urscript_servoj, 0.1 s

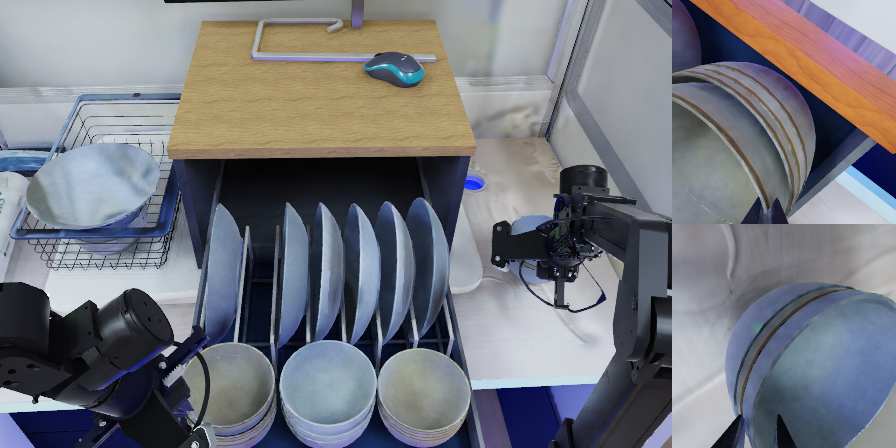R joints -12 85 52 -23 -1 -90, 363 -375 35, 50 -11 -86, 84 -17 51, 16. L joints -70 41 49 -70 -10 80, 89 155 121, 25 -39 -89, -47 75 -46, 4. Camera -255 10 741, 71 -5 -70, -6 -100 1
servoj([-0.2133, 1.4779, 0.9096, -0.4049, -0.0254, -1.5655]) # right
rq_move(208) # right
servoj([-1.2206, 0.7141, 0.8620, -1.2287, -0.1683, 1.3931]) # left
rq_move(242) # left

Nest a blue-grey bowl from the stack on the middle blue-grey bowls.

servoj([-0.2091, 1.4920, 0.9055, -0.3864, -0.0185, -1.5544]) # right
rq_move(233) # right
servoj([-1.2076, 0.7037, 0.8346, -1.2054, -0.1469, 1.4091]) # left
rq_move(192) # left
